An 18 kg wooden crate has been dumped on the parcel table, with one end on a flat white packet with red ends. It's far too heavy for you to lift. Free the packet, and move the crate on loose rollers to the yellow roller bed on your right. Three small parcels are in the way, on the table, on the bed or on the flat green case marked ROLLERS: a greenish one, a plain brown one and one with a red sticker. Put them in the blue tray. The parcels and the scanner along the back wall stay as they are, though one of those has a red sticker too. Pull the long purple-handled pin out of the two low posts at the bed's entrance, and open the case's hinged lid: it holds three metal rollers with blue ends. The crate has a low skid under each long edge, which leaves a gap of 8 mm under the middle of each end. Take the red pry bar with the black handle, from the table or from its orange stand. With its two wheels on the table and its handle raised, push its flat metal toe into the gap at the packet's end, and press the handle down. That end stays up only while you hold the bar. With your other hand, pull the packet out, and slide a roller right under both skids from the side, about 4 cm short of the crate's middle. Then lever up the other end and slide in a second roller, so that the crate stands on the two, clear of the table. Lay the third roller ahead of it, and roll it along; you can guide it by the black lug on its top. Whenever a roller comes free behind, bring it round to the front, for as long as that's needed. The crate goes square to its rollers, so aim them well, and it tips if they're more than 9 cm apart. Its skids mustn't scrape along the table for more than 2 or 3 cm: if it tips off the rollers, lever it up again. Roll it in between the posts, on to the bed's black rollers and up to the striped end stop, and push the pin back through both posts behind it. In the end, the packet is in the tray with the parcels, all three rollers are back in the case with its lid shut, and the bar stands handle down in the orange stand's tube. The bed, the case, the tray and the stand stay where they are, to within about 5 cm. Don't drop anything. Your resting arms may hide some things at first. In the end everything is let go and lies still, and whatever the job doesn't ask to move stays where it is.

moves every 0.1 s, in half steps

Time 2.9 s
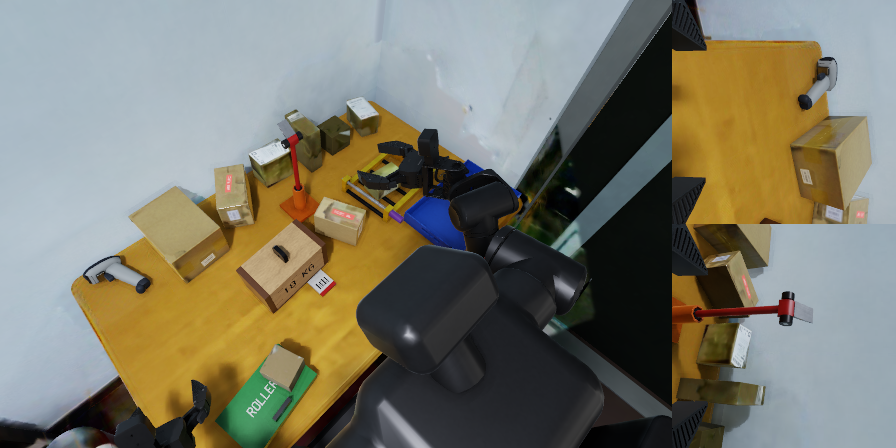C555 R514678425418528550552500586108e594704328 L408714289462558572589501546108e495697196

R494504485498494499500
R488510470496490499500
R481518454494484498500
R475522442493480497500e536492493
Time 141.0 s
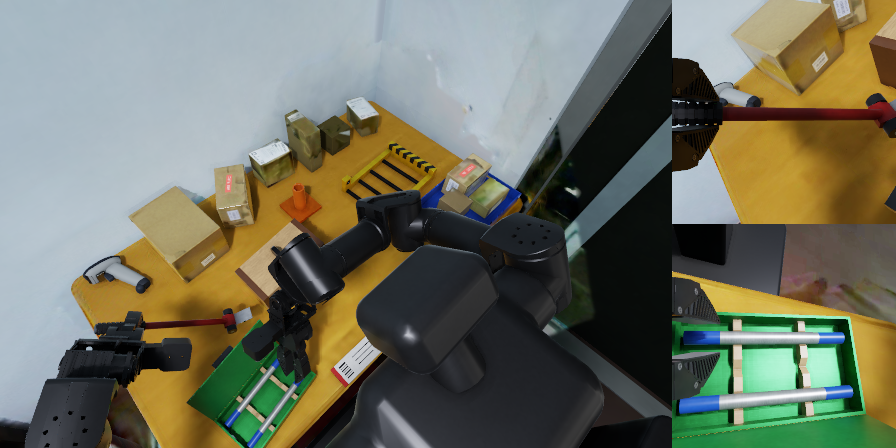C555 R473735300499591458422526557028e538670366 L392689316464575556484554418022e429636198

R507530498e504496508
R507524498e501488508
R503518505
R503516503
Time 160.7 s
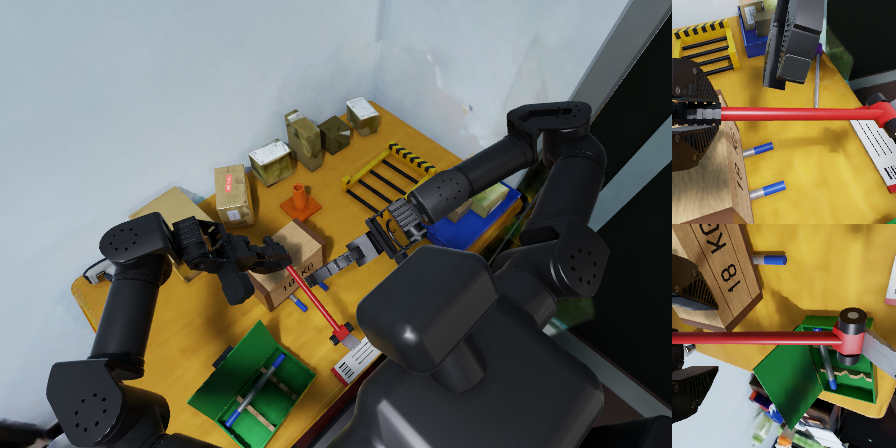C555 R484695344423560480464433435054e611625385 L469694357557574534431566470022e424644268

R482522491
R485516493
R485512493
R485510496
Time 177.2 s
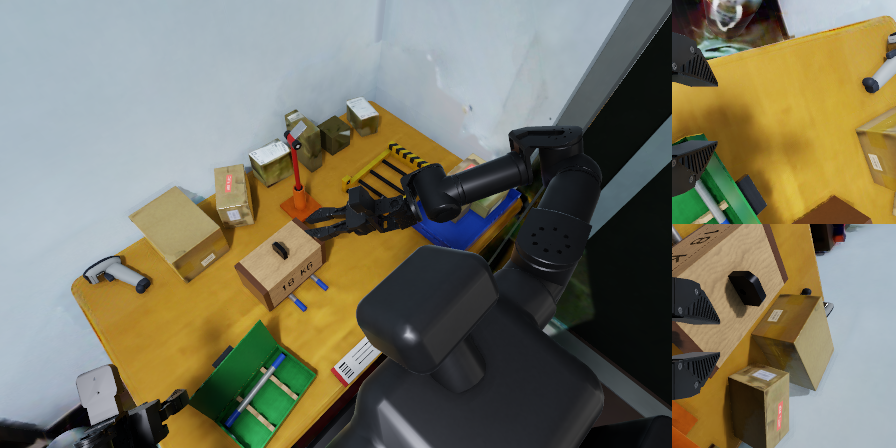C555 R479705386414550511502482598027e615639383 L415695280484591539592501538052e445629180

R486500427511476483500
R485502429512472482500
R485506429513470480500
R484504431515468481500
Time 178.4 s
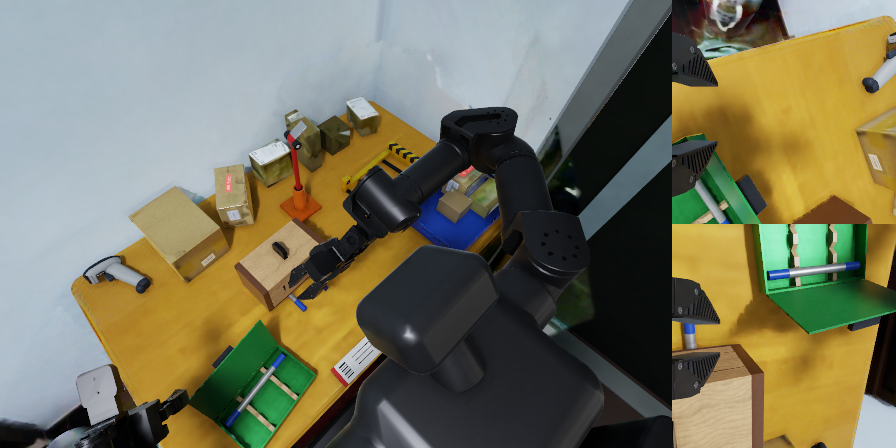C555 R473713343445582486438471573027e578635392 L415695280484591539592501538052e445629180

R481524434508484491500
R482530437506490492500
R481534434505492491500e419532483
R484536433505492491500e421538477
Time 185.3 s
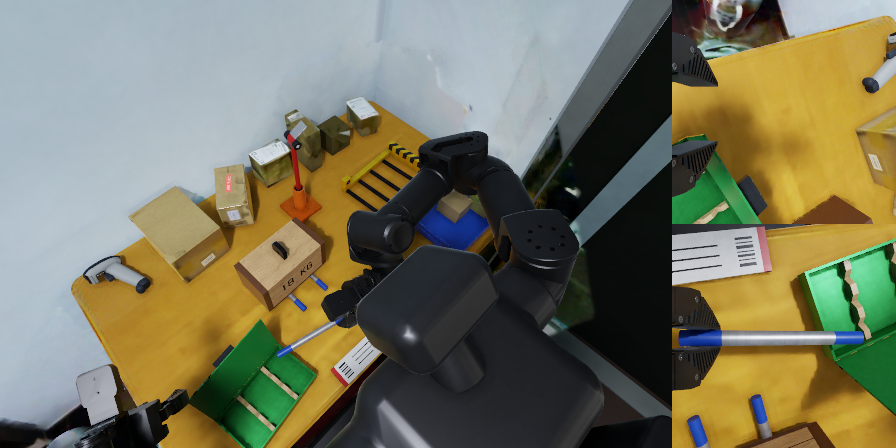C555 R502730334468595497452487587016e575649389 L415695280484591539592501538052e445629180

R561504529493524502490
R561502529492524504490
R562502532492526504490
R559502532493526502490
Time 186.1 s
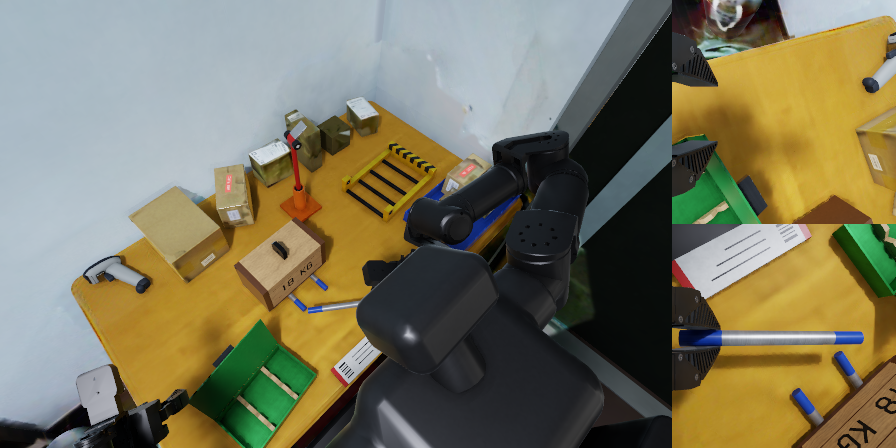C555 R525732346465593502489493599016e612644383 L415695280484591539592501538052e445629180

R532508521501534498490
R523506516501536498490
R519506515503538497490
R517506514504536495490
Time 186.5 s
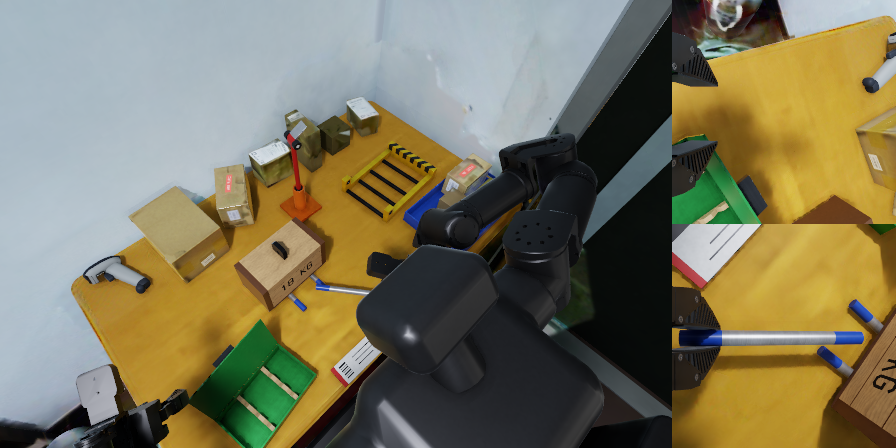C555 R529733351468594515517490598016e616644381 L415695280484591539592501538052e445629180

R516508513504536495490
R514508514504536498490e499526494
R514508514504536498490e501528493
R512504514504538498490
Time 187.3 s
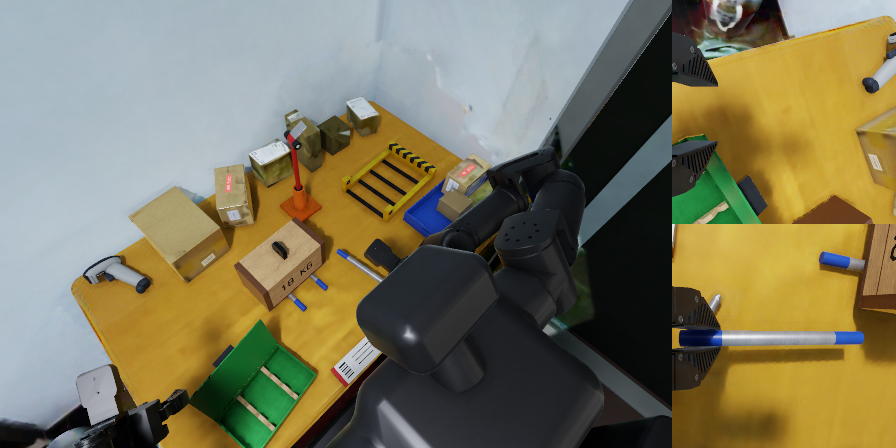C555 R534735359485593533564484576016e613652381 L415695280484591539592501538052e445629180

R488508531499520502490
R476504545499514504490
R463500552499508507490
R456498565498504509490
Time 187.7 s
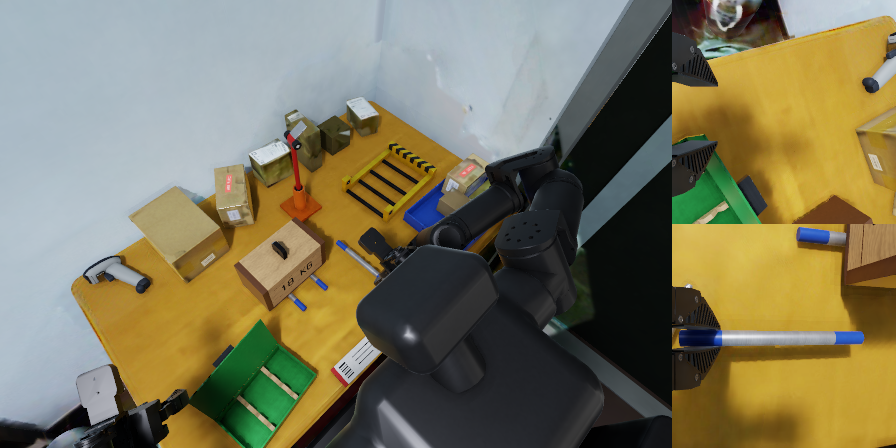C555 R530738367486594531570488571016e612652381 L415695280484591539592501538052e445629180

R452498566495502509490
R451496574498502509490
R451496571498500509490
R450498565497498510490
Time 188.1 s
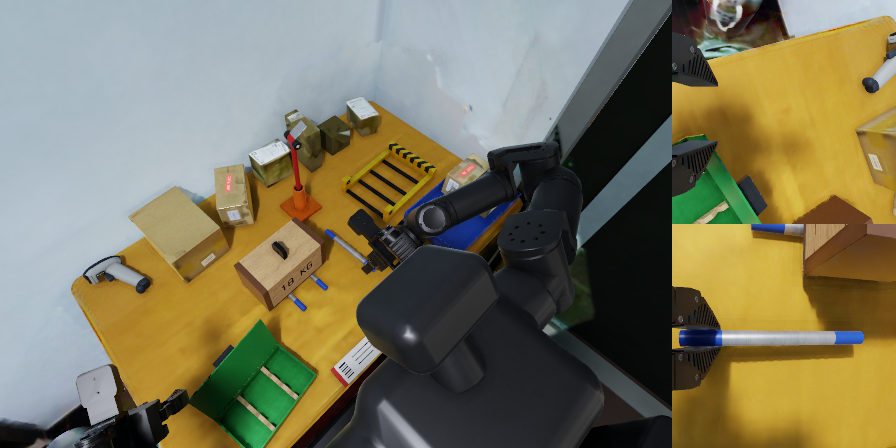C555 R522739378481595526570495571016e610650383 L415695280484591539592501538052e445629180

R455498559498500509490
R468494543
R471498533501500506490
R470502527498498506490
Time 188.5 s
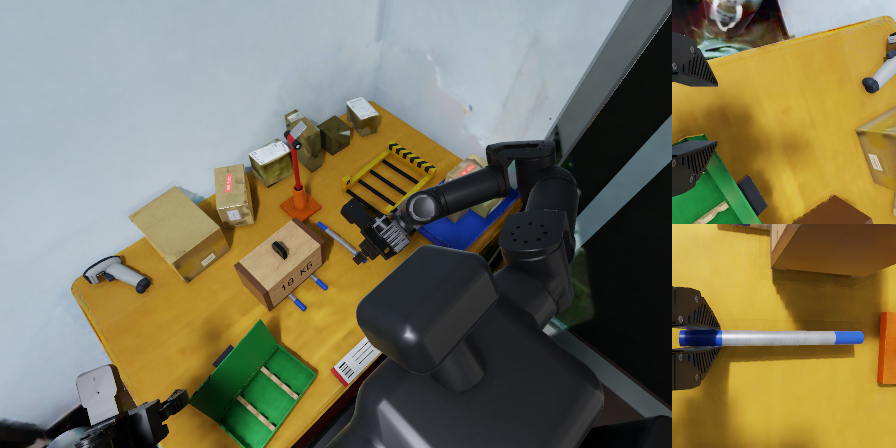C555 R516741386478594524570498572016e608650384 L415695280484591539592501538052e445629180

R477502525
R479504516501500506490
R484508507
R490510502
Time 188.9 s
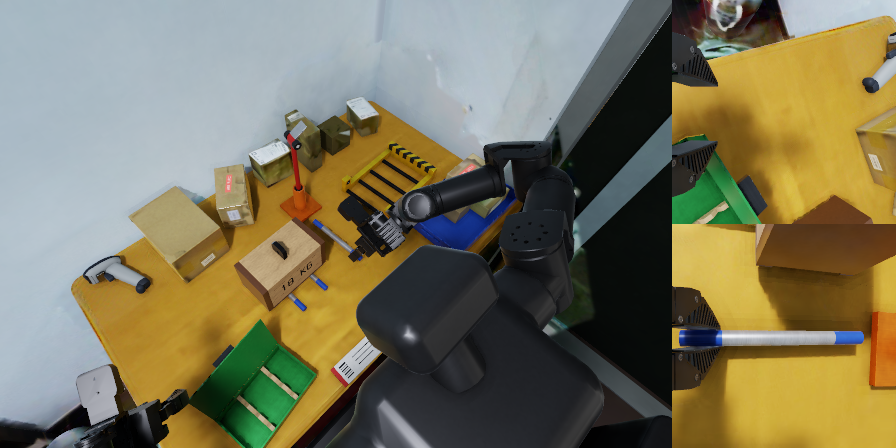C555 R513743388475594524569500572016e606651384 L415695280484591539592501538052e445629180

R490510500
R491510498
R495512496
R495512496
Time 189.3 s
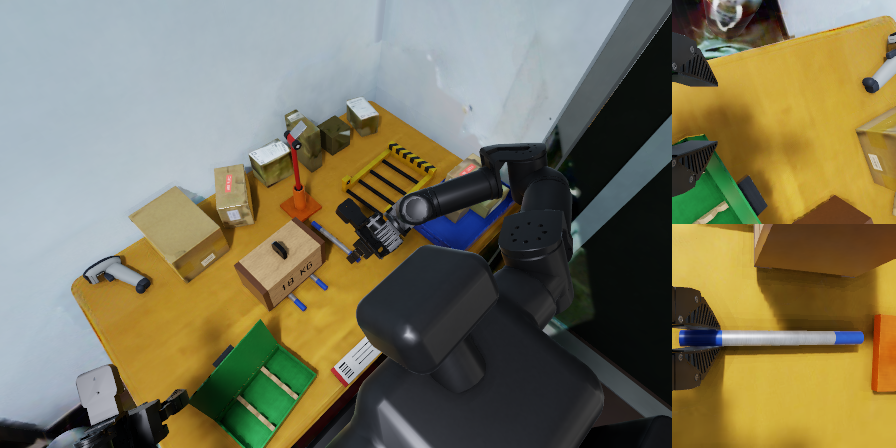C555 R512745388475594524569500572016e605652384 L415695280484591539592501538052e445629180

R497508497
hold
hold
hold
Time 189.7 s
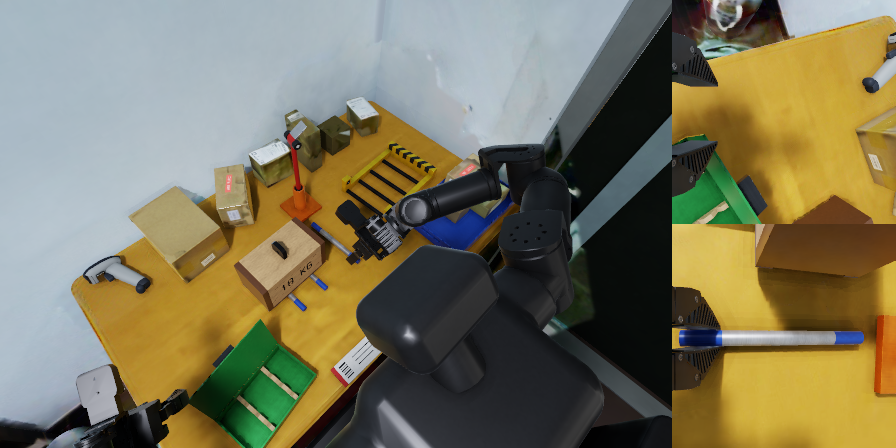C555 R512746387475594524569500572016e604653384 L415695280484591539592501538052e445629180

R499498502500500500514
R500498500500500500514
R500498500500500500511
R500498500500500500505
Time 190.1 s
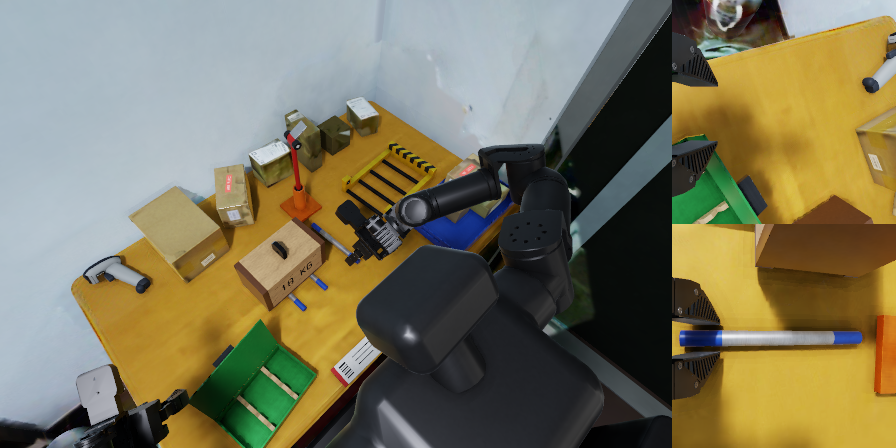C555 R512746388475594524569500572027e605653384 L415695280484591539592501538052e445629180

hold
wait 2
R501484498
R504470495
R499436489505500504519
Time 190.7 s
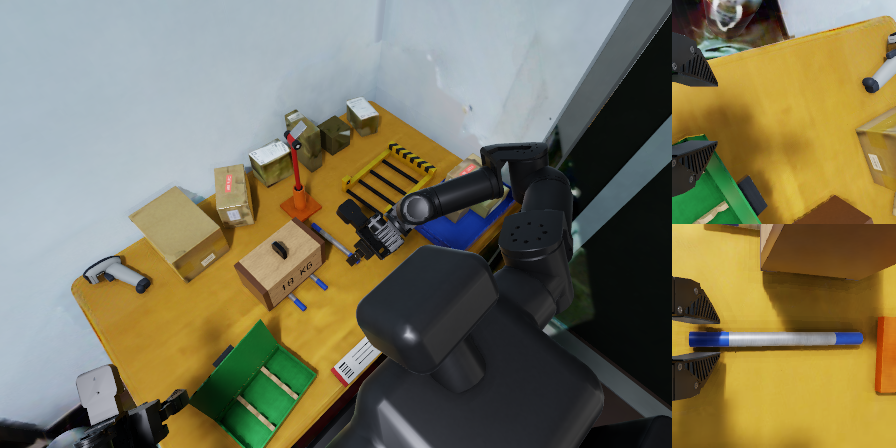C555 R513742386476594524569499572030e605652384 L415695280484591539592501538052e445629180

R495412481509500508519
R472406467517500514514
R457410455525500517506
R444430452516498515500
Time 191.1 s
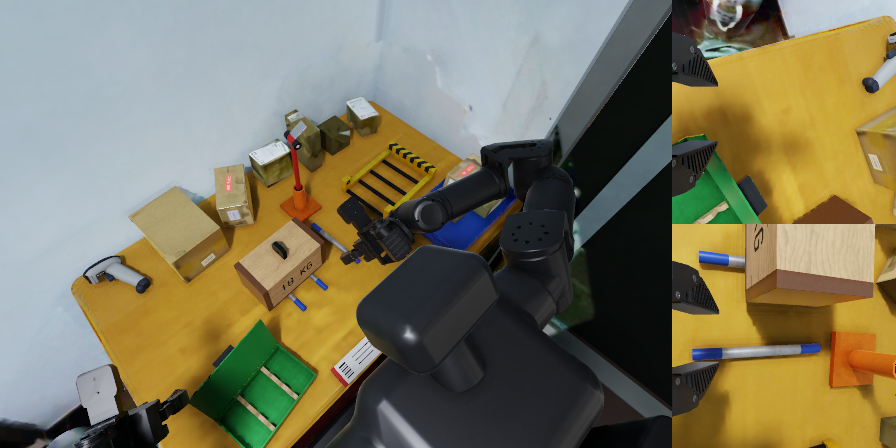C555 R508724380469588537570495571047e605651385 L415695280484591539592501538052e445629180

R442448461507498511500
R435454481504500508500
R430458485502498507500
R431460490502500507500
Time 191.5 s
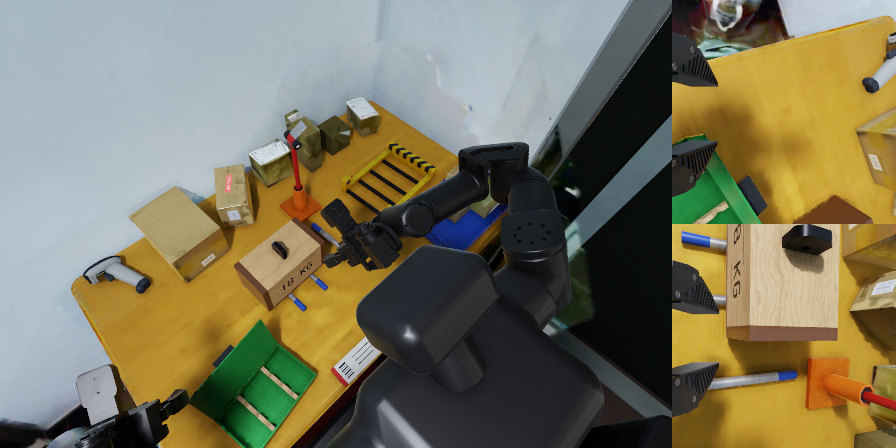C555 R496716375465585538570497571047e593654387 L415695280484591539592501538052e445629180

R430460488502500507500
R429460489
R431460490501500506500
R431460490502500507500
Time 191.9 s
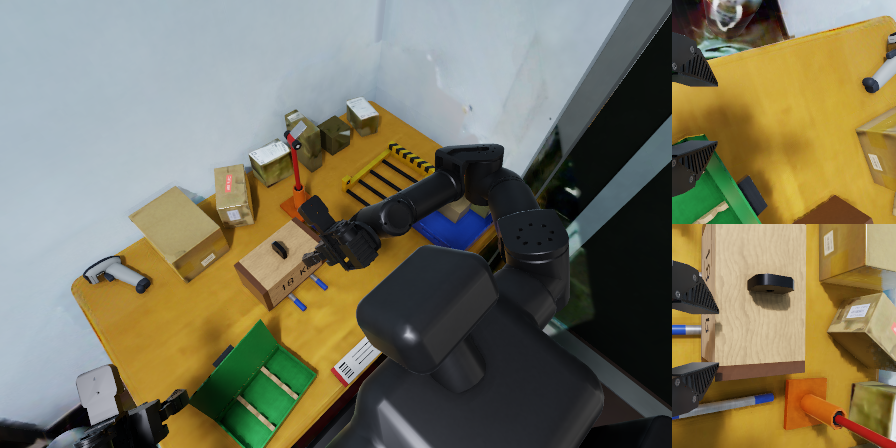C555 R483709372463584539570498571047e580656388 L415695280484591539592501538052e445629180

R436462490502500507500
R457474493e458474507
R467478496e465466508
R468482498
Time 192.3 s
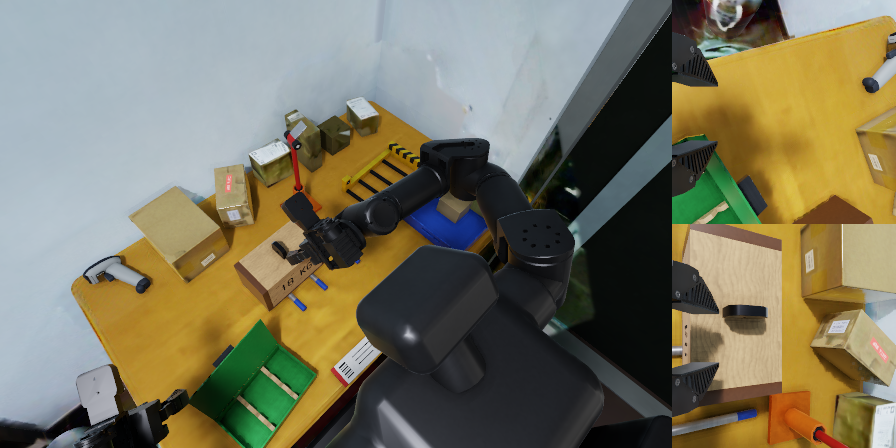C555 R474704370461583540570500571047e571652389 L415695280484591539592501538052e445629180

R468482495
R475488496502500501500
R481490498e481470505
R486492499e484462507
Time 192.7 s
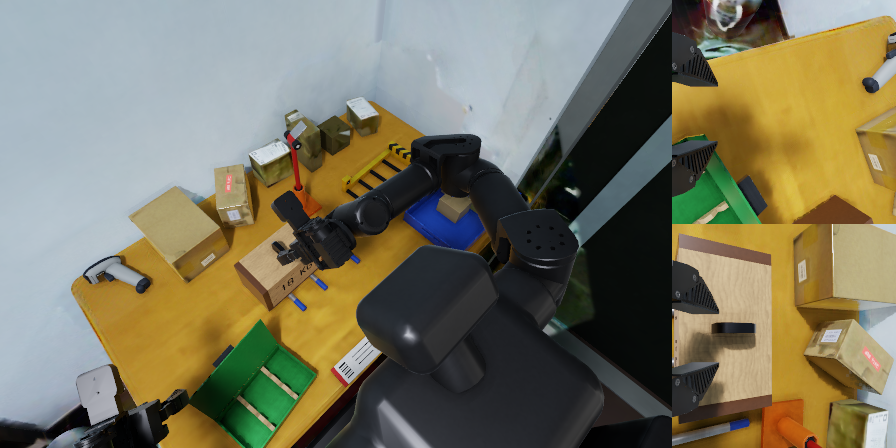C555 R469701369460583540570500571047e566649389 L415695280484591539592501538052e445629180

R487492503
R486494499
R485494496500500503500
R487494497e485466503
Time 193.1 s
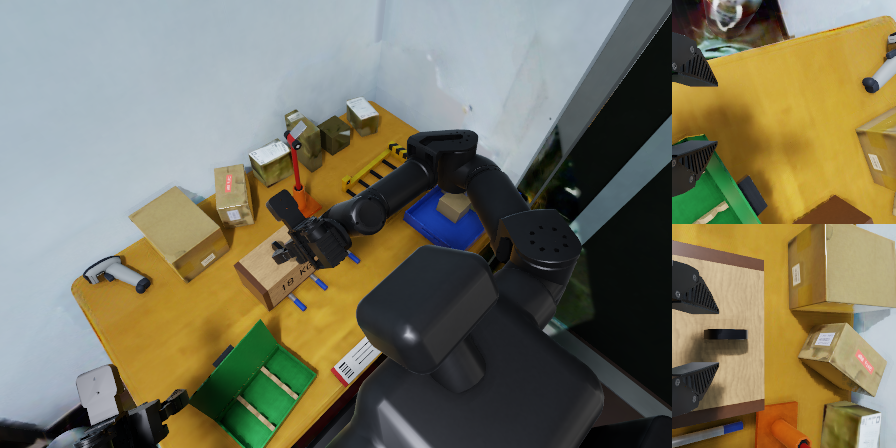C555 R467700369459582540570501571047e563646389 L415695280484591539592501538052e445629180

R488494498e483458505
R493494502
hold
hold
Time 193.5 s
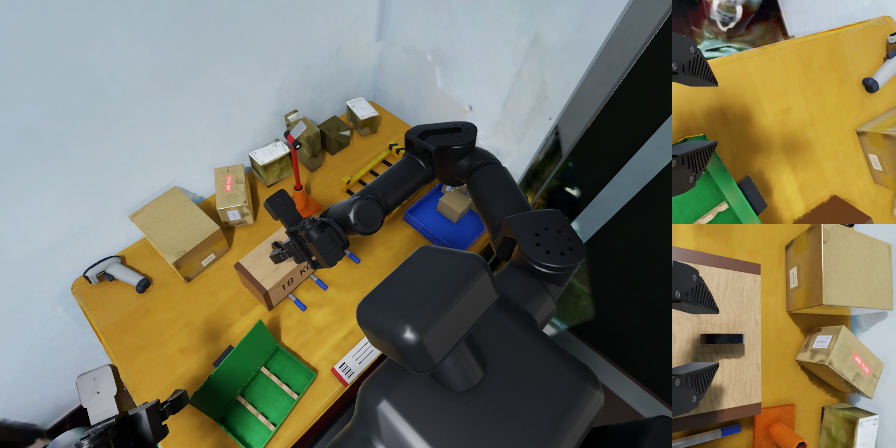C555 R466699369459582540570500571047e562642389 L415695280484591539592501538052e445629180

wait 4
R496510505
R492518509
R489530514
R487534513e488490498
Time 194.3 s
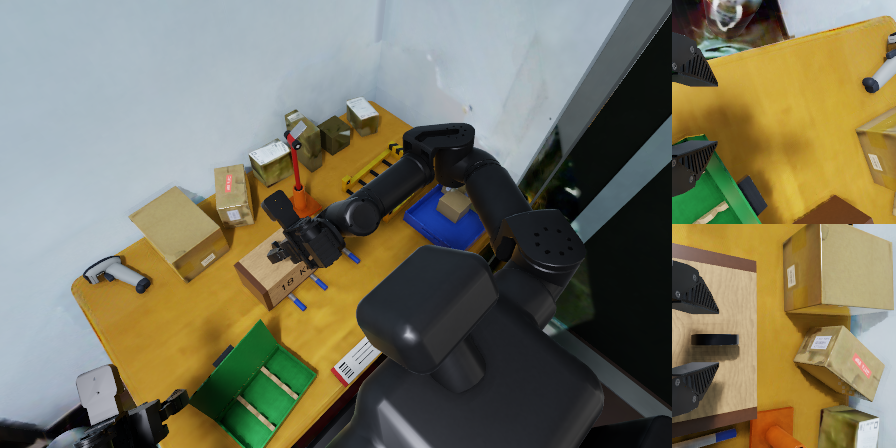C555 R463703371458582540570501571047e561642389 L415695280484591539592501538052e445629180

R491530511e490484500
R493518512
R494516511
R494516508
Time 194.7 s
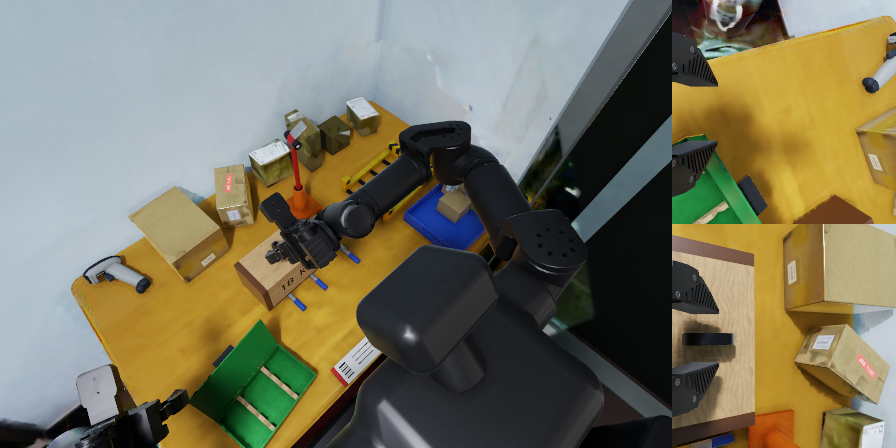C555 R461707373459582540570501571047e560640389 L415695280484591539592501538052e445629180

R496516505
R497512503e493486499
R497512503e492482501
R495510509
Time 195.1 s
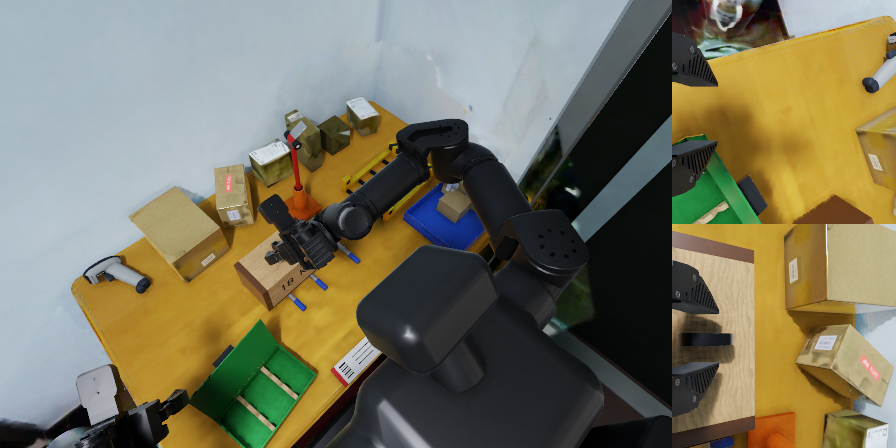C555 R460710374459582540570501571047e559639389 L415695280484591539592501538052e445629180

R497510507
R499506502501500498460
R500504500501500498460
R501502498500500500462
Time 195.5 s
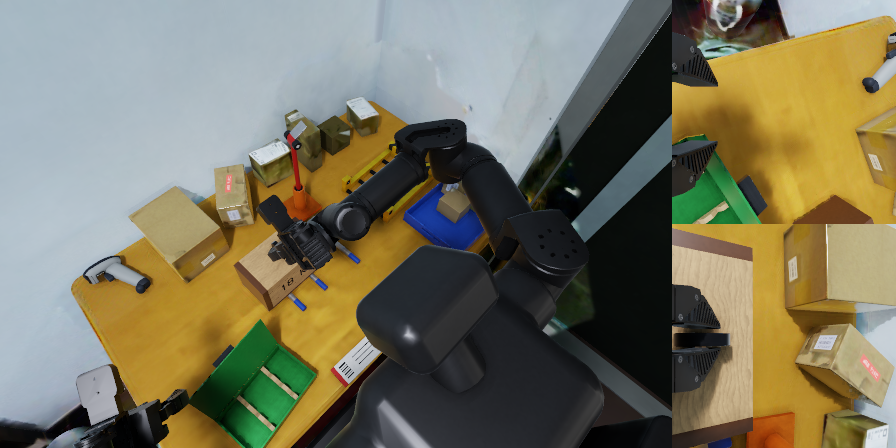C555 R460710374459582541570500571015e558639389 L415695280484591539592501538052e445629180

R502502501500500500481
R501502498500500500488
R501502498500500500488
R501502498500500500488
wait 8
R503502503
R508502506
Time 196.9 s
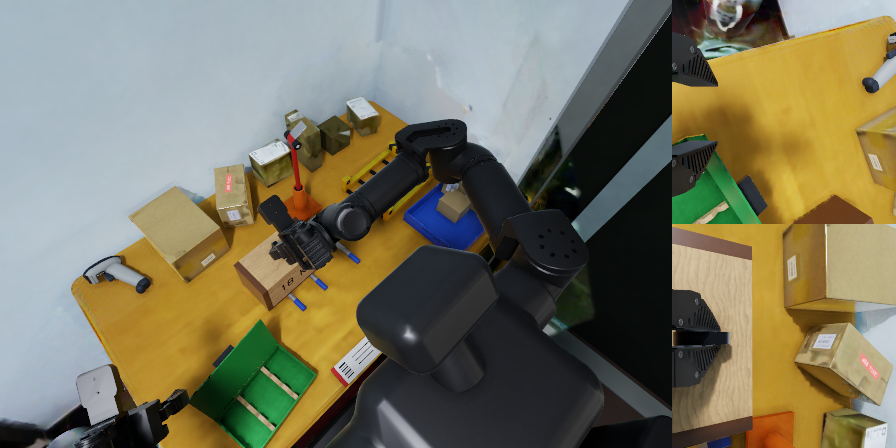C555 R460710375459581541570500571012e559639389 L415695280484591539592501538052e445629180

R516502513
R524500522
R532500531
R535502533
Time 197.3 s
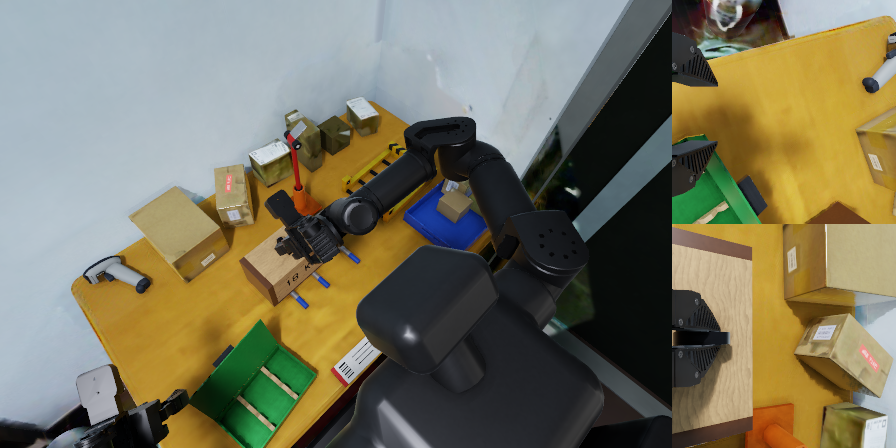C555 R464710379459581541570500571012e564638390 L415695280484591539592501538052e445629180

R533502532
R532500531e538484507
R532500531
R532502531
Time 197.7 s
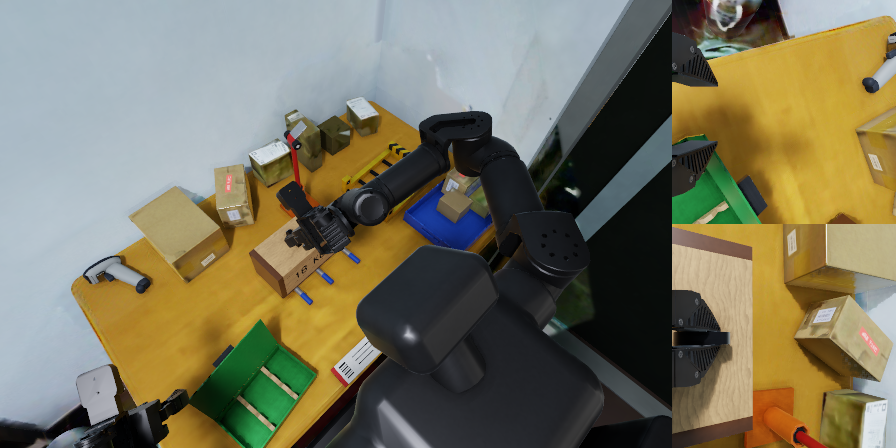C555 R470710385458581540570500571012e571636391 L415695280484591539592501538052e445629180

R532502531
R533500532
R533500532
R533500532
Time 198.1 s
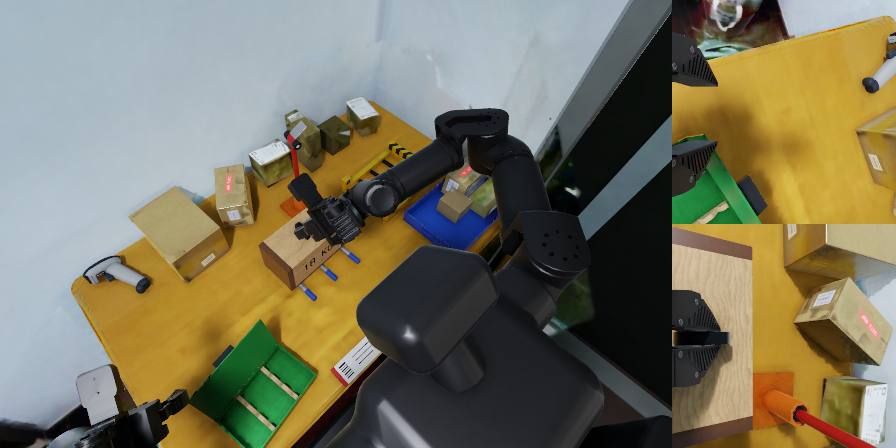C555 R475710390458581540570500571012e579635392 L415695280484591539592501538052e445629180

R533500532
R532502534
R534502535
R533502532
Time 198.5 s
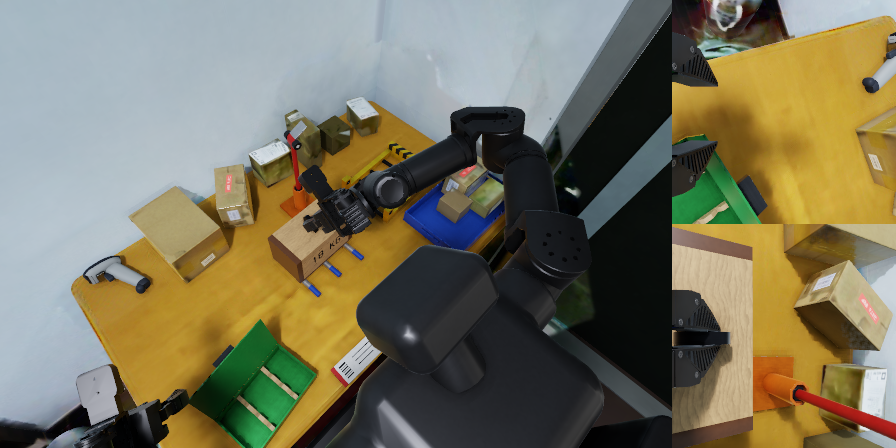C555 R481710396459581540570500571012e586634392 L415695280484591539592501538052e445629180

R533500532
R533500532e541506494
R532500531e539508493
R532502531
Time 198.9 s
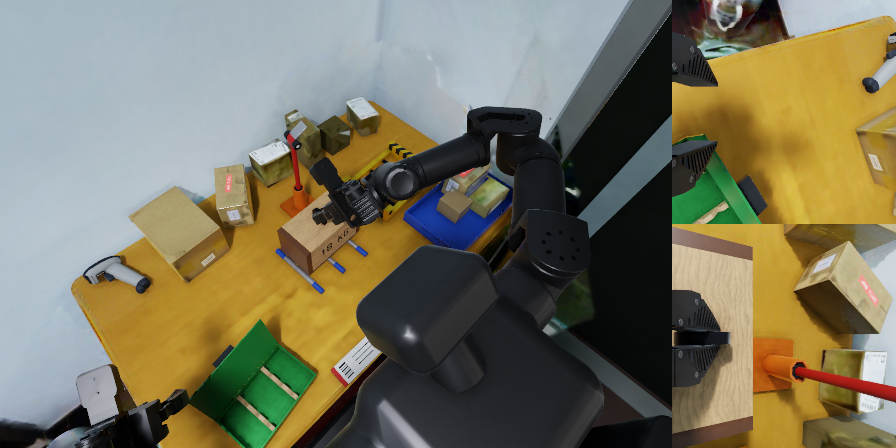C555 R487710402459581541570500571012e594635391 L415695280484591539592501538052e445629180

R532500531
R532500531
R532500534
R532500531
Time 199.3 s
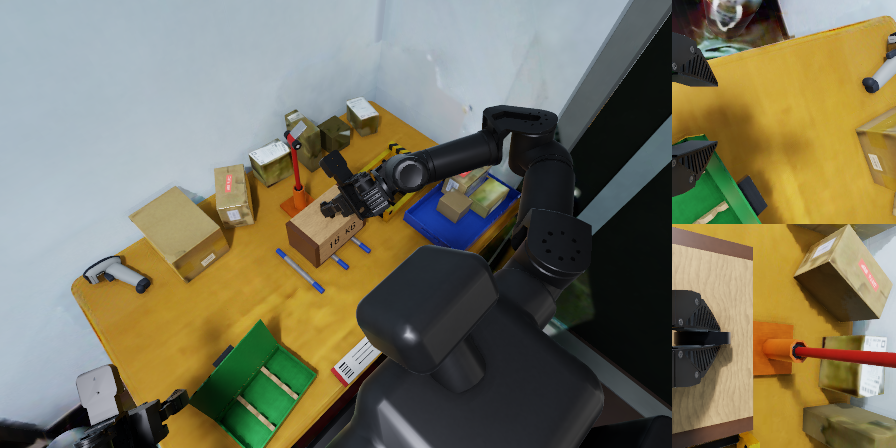C555 R493710408458581540570500571012e600634389 L415695280484591539592501538052e445629180

R521500522
R517500517
R516500515
R516500515
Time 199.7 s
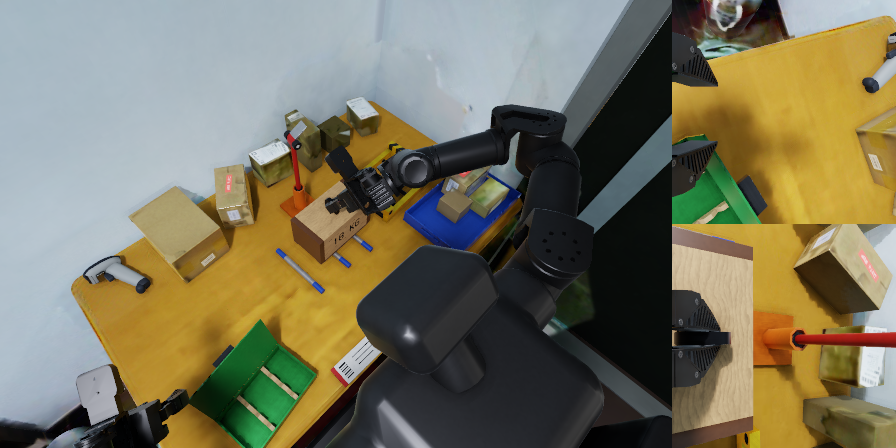C555 R495711411458582540570500571012e603634388 L415695280484591539592501538052e445629180

R516500515
R513500513
R511500512
R511500512
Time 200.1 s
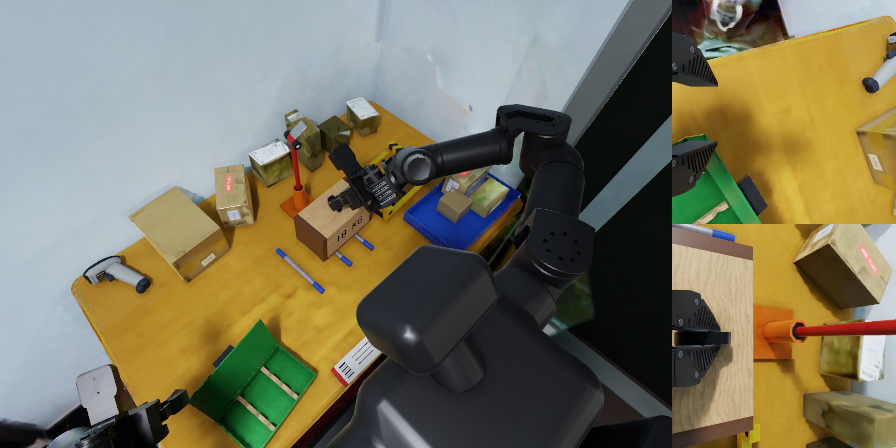C555 R497711413459582540570500571012e605633388 L415695280484591539592501538052e445629180

R514500514
R513500513
R509500508
R503500503
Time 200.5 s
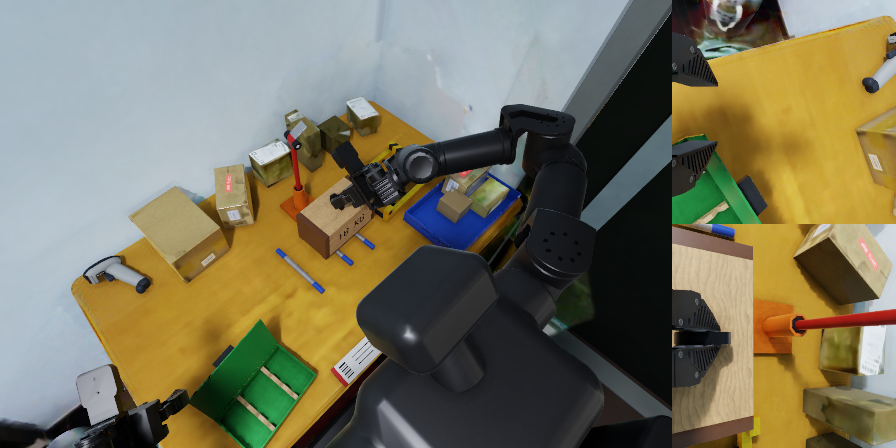C555 R499711415459582541570500571012e606633387 L415695280484591539592501538052e445629180

hold
hold
hold
R508500506 L513502513501498498477
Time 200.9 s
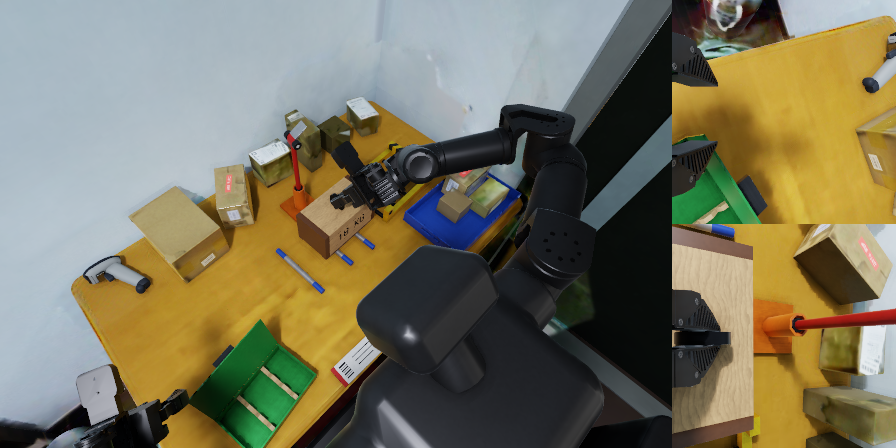C555 R499711415459582541570500571012e606633387 L415695281483591539592500539050e444629180

R513500513 L525502523501496498477
R521500522 L542506534498494499483
R527500530 L550506540498492499494
R531500532 L556506542500494497500
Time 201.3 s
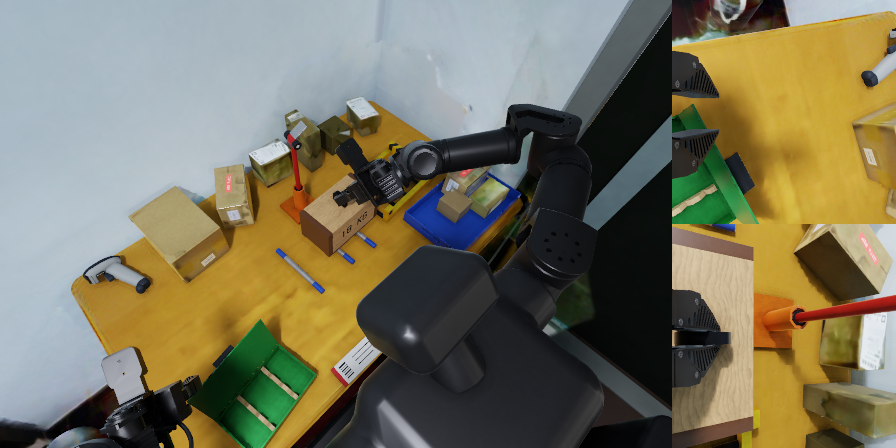C555 R502711418458582540570500572012e609633386 L423696288482591538590500544030e440630184

R527500530 L554506541500492497500
R524500524 L555506544500492497500
R519500521 L557506544500494497500
R519500521 L556510545500494497500
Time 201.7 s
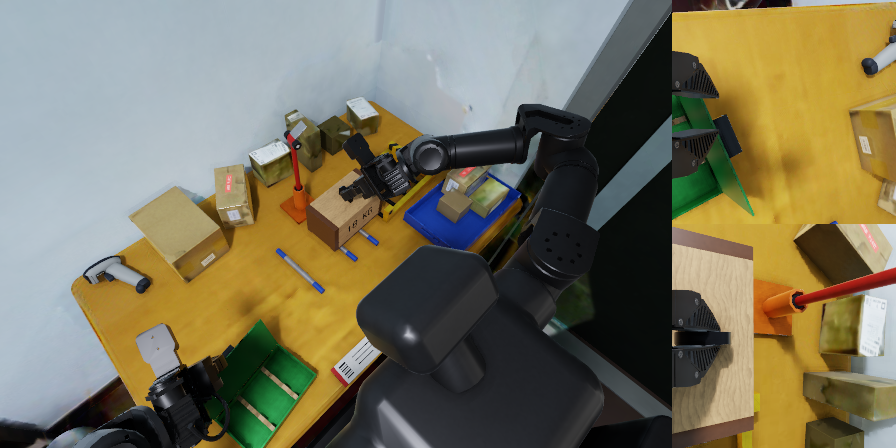C555 R506711422458582540570501572012e612633385 L433696297480591536586498550030e434633190

R521500522 L555512544500494497500
R526500528 L555514544498494496500
R534500535 L553514545497496497500
R540500543503504497490 L551516549498496499500
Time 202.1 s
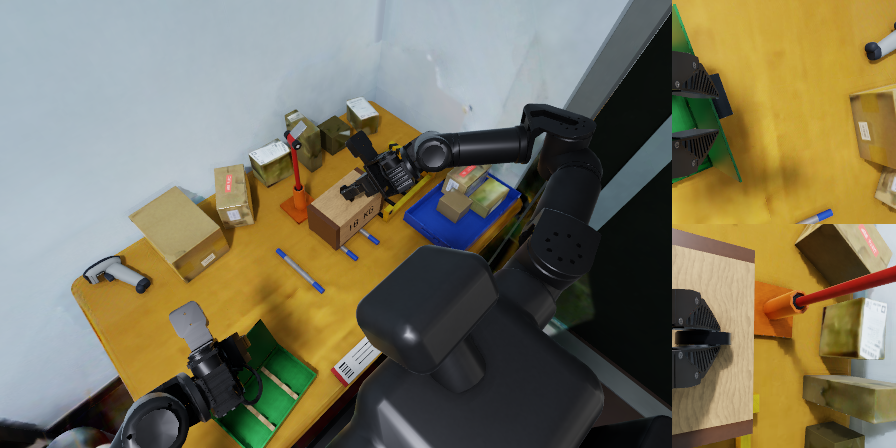C555 R507710422456582537568503574014e614633384 L443699307479592534584498555030e426640203

R544500548504506495490 L551518549
R547500550504508495490 L549520547498496499500
R545500549505508497490 L546520548e483558581
R535500539 L548518549498496499500e489556581
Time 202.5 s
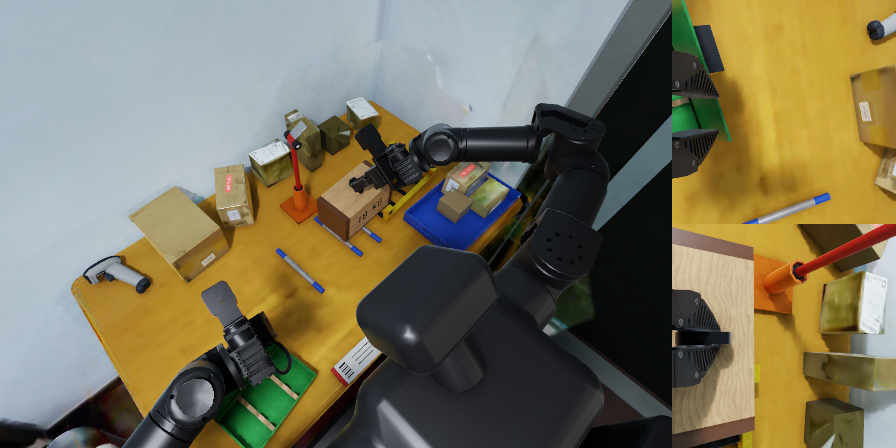C555 R515711431459582541570499571013e617632382 L452702317478592533582499557030e421649219

R524500524 L545518549500494497500
R516500518 L545520549498494499500
R518500519 L542520547498494499500
R524498527 L539516547499496502500
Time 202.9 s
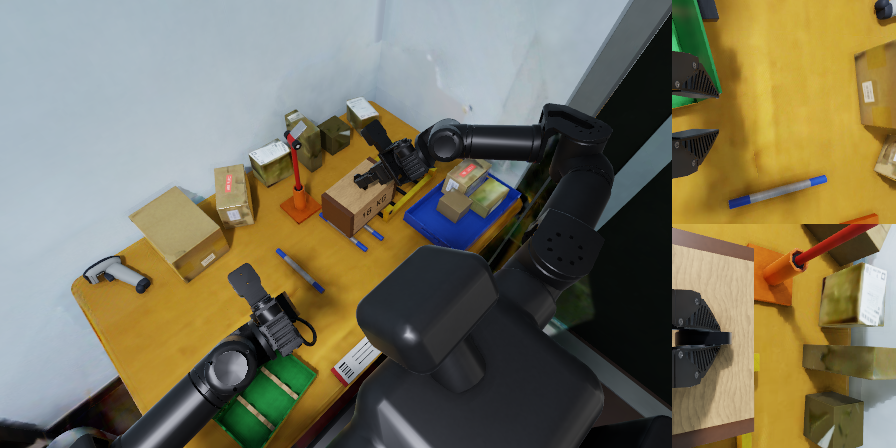C555 R517711433458582539569501572013e619632381 L462706328478592532579497561030e420653237

R534498538 L538518549499496502500e496468592
R545498546 L538518549499496502500
R547498550 L537516550499494502500
R546498548 L535520549499494502500e517482588
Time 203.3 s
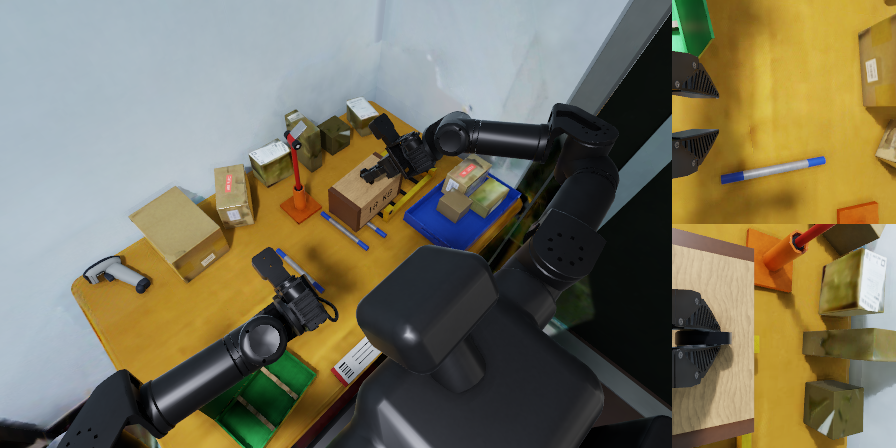C555 R523711440458582540569501572013e621632379 L471710338477592531577498564030e421650255

R540498543 L531524548499494502500
R535498536 L528532545
R531498532 L528536545497494500500
R531498532 L526542541496494499500e529490567
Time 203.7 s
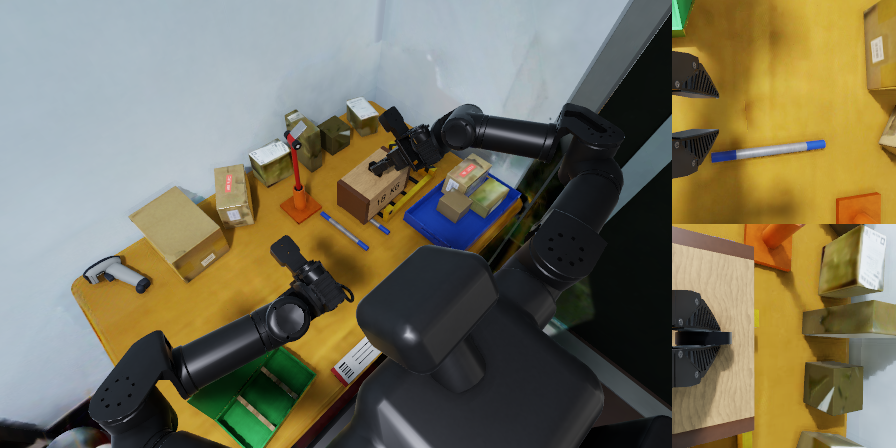C555 R529711446459582540570500572012e623632378 L478716348477593529575498567030e427651270

R532498534 L523546542497494500500e528482561
R535498536 L513546541497494503500
R537498537 L517550542497496500500
R537498537 L519550541497496497500
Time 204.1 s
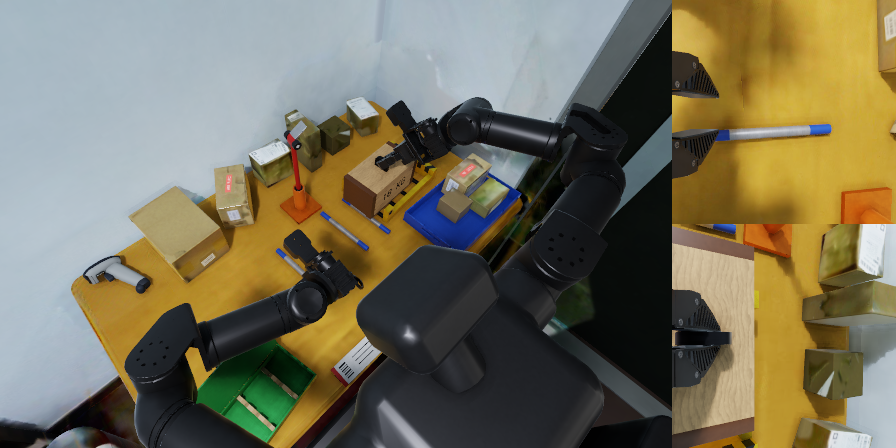C555 R535711452458582540570500572012e624632377 L482725357476593526572499569030e433651281

R534498535 L517548537496494499500e535494546
R524498524 L510532523e524480537
R521498522 L501520521
R521498522 L502522522500498500500
